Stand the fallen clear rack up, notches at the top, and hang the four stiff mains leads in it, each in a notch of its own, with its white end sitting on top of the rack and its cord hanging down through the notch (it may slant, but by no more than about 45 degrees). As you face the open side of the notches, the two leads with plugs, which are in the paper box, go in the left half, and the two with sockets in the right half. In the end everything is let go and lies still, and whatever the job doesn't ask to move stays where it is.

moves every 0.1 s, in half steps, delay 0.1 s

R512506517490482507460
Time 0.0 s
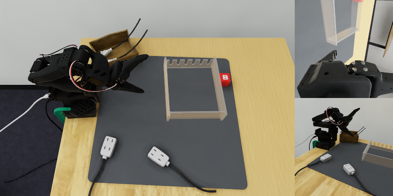C563 R500616314579560488440580501115

R527510532483464514460
R540520553472442523460
R549520566463426525460
R553522572458422529460
R556522576458420529460
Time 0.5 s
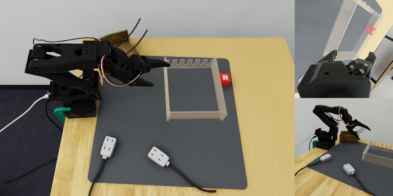C563 R508623326562578506434557452051

R558522576461420528476
R558522576462420531489
R550522569465426528500
R546518563473432521500
R534512551480446515500
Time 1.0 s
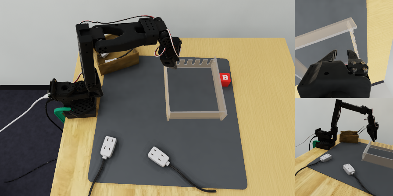C563 R522630344529595510480516403019

R528508541487458509500
R516502523495478502500
R507496510500494496500
R502494505
R500496504
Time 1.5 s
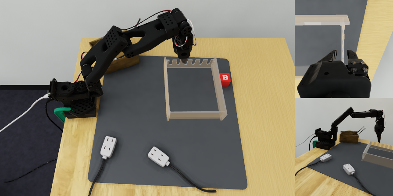C563 R526632350520598508503508400019

R500498504
R500498504
R500498504
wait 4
R501520503499502502500
R502538505499504506500
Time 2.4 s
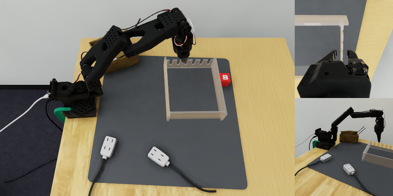C563 R526632351520598508503508400019

R502538505499504506500
R506528507
R507516508
R503516503
R501508503
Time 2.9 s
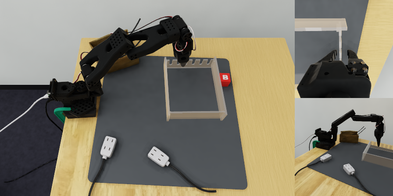C563 R527639352518598507502507400019

R499504502
hold
hold
hold
R498500504500500500480
R499498508500498500481
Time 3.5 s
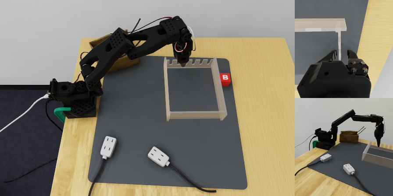C563 R527639352518598508502507400014

R498498505499498502491
R498500504499498502493
R487498501497500507493
R473498492493502516493
R462500487490502522493
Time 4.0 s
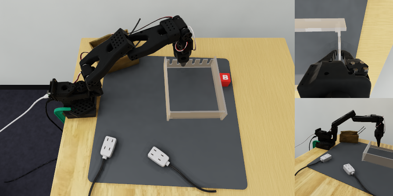C563 R526639352516598507502507400007

R461502485489502524493
R460504482489504526493
R464506484489504526493
R475486482494506513493
R484464482500508500493
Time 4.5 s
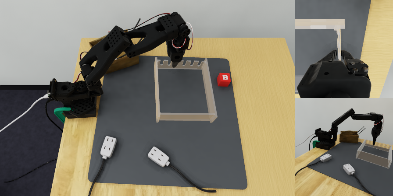C563 R519638350501600501501500400007

R499444473507524484493
R520424465515538467493
R530428457516544464494
R530438457516546464494
R529438454519548463494
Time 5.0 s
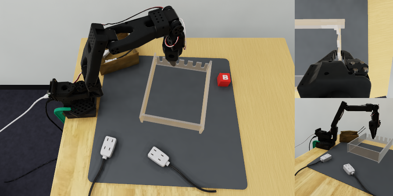C563 R520624342517598505474510404007

R529434454520546461494
R527434455519544458494
R524432456520542456494
R522434457522542457494
R522434457522540455494
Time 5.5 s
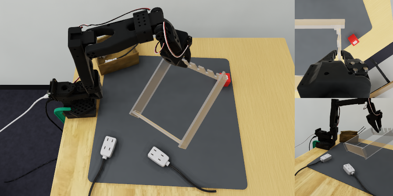C563 R527610331552585507445539426007

R522438457523538453494
R522442457526538452494
R517450457525536454494
R515454456526532452494
R512462459527530451494
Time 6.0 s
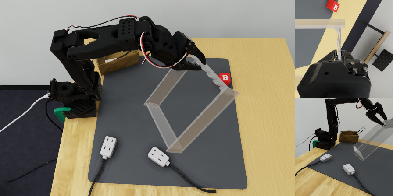C563 R533598320581558499446574459007

R509468460527528449494
R506474461527524449494
R505476460526522446494
R502482466524516452494
R501488470519512458494
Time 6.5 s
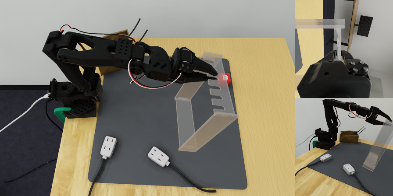C563 R536594311597520488479597492007

R499500478514508469494
R498506484511506476494
R499500488505504485494
R499492493501502494494
R498486495498502495494
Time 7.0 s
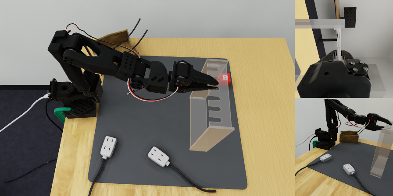C563 R536596307599504483497600503007

R499486497499502493494
R499484497499502493494
R498484495499502493494
R499486497498502495494
R498488499
R500490500
R500492500
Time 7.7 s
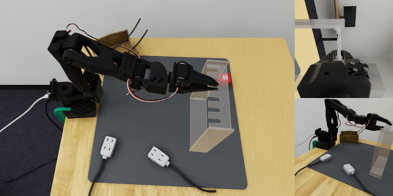C563 R536596306598503483497600503007

R500494500
R500494500
R500496500
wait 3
R499508506497498501494
R501520512494496504494
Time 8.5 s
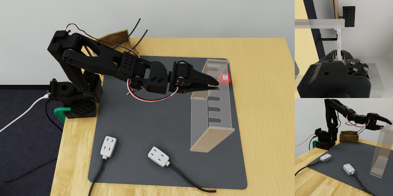C563 R536595306598501483499600503007

R501530512494496508494
R499540506496498514494
R500532504498498510494
R500520504499498506494
R500518504499498508494
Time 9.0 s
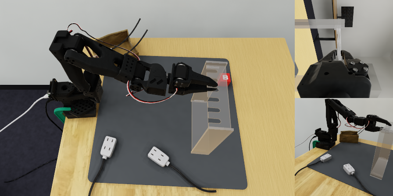C563 R536597306598500483500600500007

R500518504499498508494
R500518504499498508494
R500520504499498508494
R500514504499498506494
R501510503
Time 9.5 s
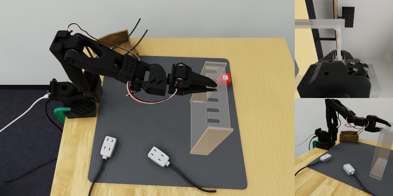C563 R536598307599501483499600499007

R501510503
R501508503
R499504502
R499504502
R502504501
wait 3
R500506500502500501516
R500512500502500501516
R474508504501500498512
R449504506
R436510530485492509500
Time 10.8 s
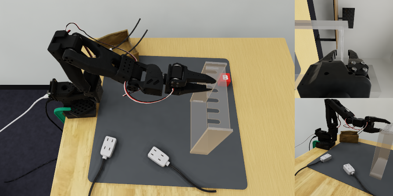C563 R533599308599501484499600499020

R432518555469482519500
R447530573451468531500
R466532586438456536500
R465530583436452535500
R461524577440448532500
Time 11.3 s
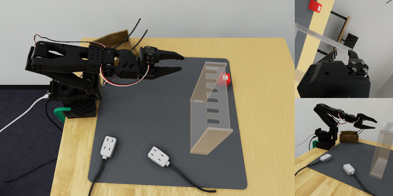C563 R519604327597522509485587454020

R457522571441446533500
R455516565443442529500
R451518561446440528500
R448520558448438527500
R448522553448436527500
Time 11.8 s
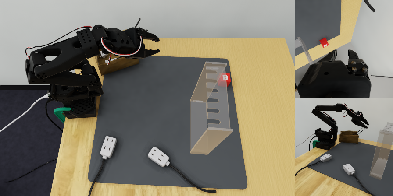C563 R506611346571561535506545411020

R447520549449434525500
R453518540455440522500
R460518535462448520500
R474526528474464515500
R488532523482476510500
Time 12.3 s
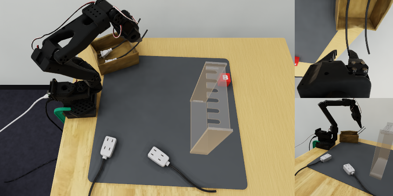C563 R492618358532589532554511416020

R495518511491488505500
R503502503
R505496502
R504496500
R504496500
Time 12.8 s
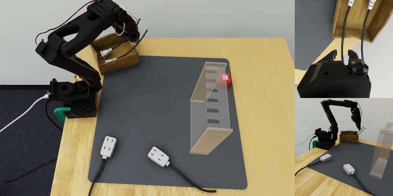C563 R491621359527592529559508419020

R504498500
R504498502
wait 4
R506514501499506502500
R514526502501510503500
R510530502498508504500
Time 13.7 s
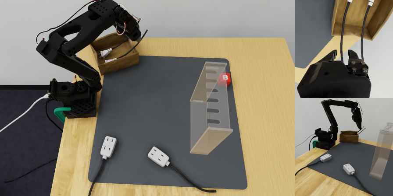C563 R493622361529591531558509419020

R505530502498504505500
R502524501
R501520498
R499514497
R496508494
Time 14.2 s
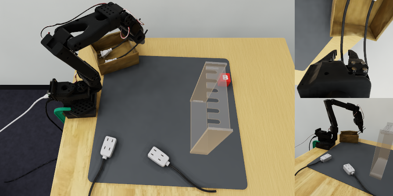C563 R495626363529591531557510418020

R498506495
R498506495
R496506494
R498506495
R499504497
hold
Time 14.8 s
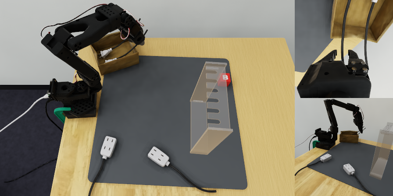C563 R494627362529591530556510418021

hold
R493500506500496500479
R488496512499492502479
R491496509500494500489
R498498505500496500493
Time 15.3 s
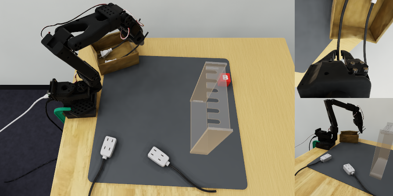C563 R494627363528591530557510418007

R499474502503500499493
R500452500503504499493
R515426491520528496493
R528410482536552492493
R532430473543562491493
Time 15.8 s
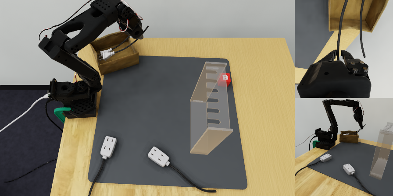C563 R496615361534588534539519410007

R531452470548566491493
R529472465551566494493
R529480465553564495493
R529488465554562496493
R528492467559560496493
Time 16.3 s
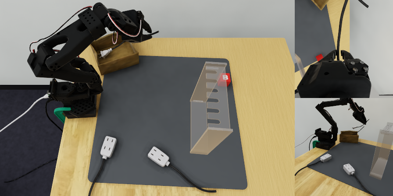C563 R504608353560569540488557419007

R529498465561558497493
R530500463562556495493
R531508461563552491493
R534512458566550490493
R533516451567548488493
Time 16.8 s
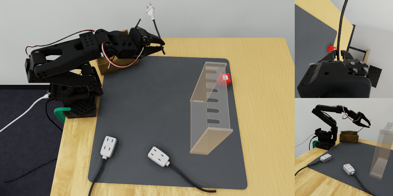C563 R513608341586539532462592489007

R530520448567546488493
R525528445568542489493
R523524440569540487493
R517526438571538488493
R511524437572534486493
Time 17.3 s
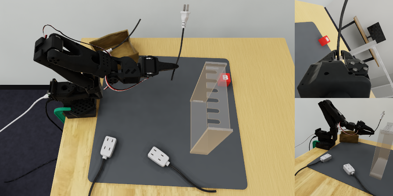C563 R520613327598514512482581556007

R507522440563530487493
R509514445555526485493
R514504454539520487493
R518500460523518488493
R514496478511510490493
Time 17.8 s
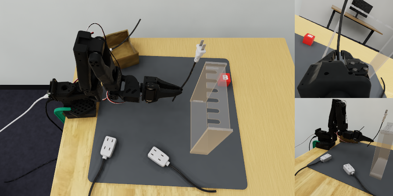C563 R522620313599505490507543590007

R507494494502502495493
R504492500
R504492500
R504494500
R504494500
R504494500
hold
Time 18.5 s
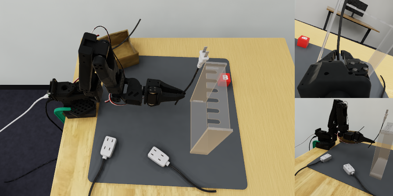C563 R523619311599503488510540591007

hold
hold
hold
hold
hold
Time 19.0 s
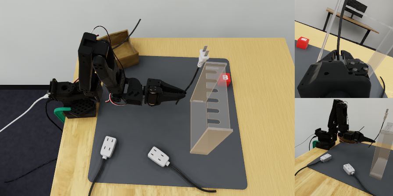C563 R523619311599502488511540591007

hold
R500502496
R501504492500504500493
R509508491
R513512495499502506493
R517510497
R518510495
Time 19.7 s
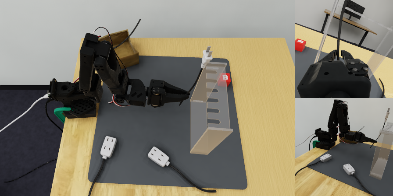C563 R526618310599500486513540591007

R522510501501498503493
R526510505
R520510505499498502493
R510512502500498500493
R504510502
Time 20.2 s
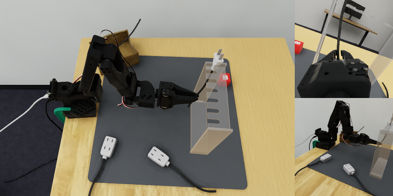C563 R531620309599501486512540591007

R501508503
R499506502
R499504502
R499504502
R499504502
R499504502
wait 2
R500504504500498500514
R501504507499498502508
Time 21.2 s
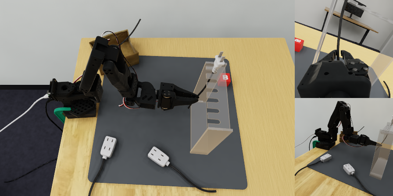C563 R531621309599502486512539591008

R502502505499498502505
hold
R472500505
R444500508
R448502538472486518500
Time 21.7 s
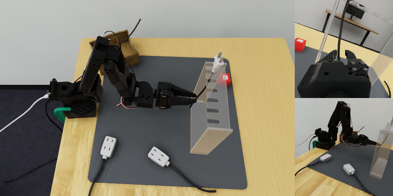C563 R528621310599501487511539591015

R466492566445470530500
R480496579430460534500
R486496584422452531500
R481498581421448519500
R475498579422444507500
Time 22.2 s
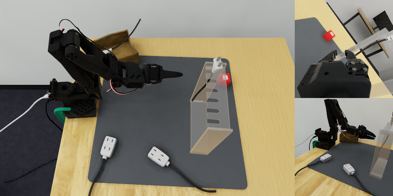C563 R521619329596524514472580553015

R466504575423442500500
R462504571424440492500
R458504564426438493500
R453502560426436493500
R455492556430434490500
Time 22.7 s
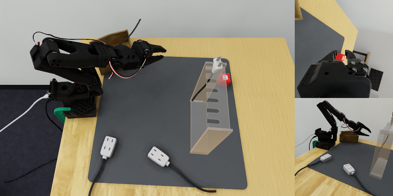C563 R511621348579546541466588467015

R455492552432432496500
R455488548434430496500
R454488545436428495500
R451492541440426497500
R450490537442424498500
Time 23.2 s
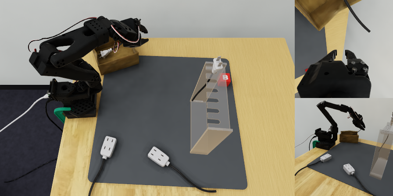C563 R499619362550572548513548414015

R455494532449428497500
R460498530457434498500
R470512524467450500500
R482518520478464499500
R491514509487480499500
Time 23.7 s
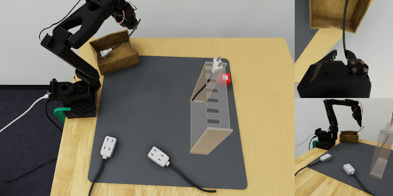C563 R489619371525589538562515423015

R497504501496494500500
hold
hold
hold
hold
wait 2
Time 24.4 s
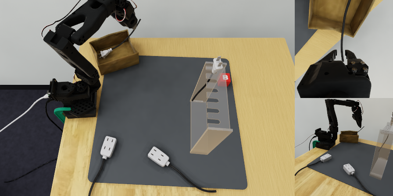C563 R488620371523590536566512426015

hold
R501516503499504502505
R505530504500508504505
R504530506501506503500
R504528506
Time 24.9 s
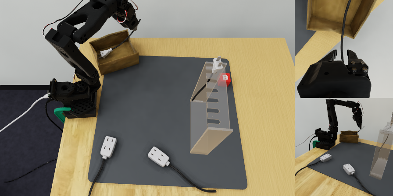C563 R488623372523591535566512426018

R503522503
R501518503
R502510501
R501506498
R499504497
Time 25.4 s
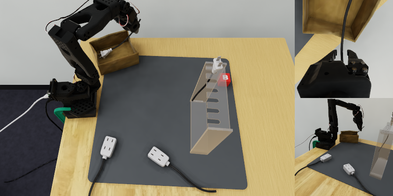C563 R489627373522591535566512426019

R499504497
R498504499
R500502500
hold
hold
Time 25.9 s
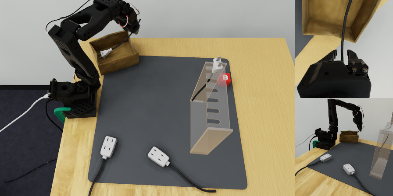C563 R489627373522591535565513425019

hold
hold
R498496505500498500481
R494494508500496500480
R495496506500498500491
